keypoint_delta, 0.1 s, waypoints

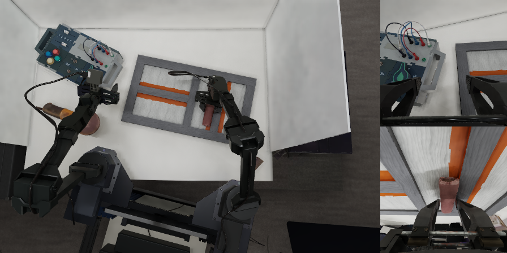R 88 1166 257, -8 94 -33, 97 1 -22, 38. L -333 1003 330, 10 70 70, 97 8 -22, 67. Camera 1202, 0 99 16, 100 0 0

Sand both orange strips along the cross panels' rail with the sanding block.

R497496490540500490465499508 L500500500500499501500499501
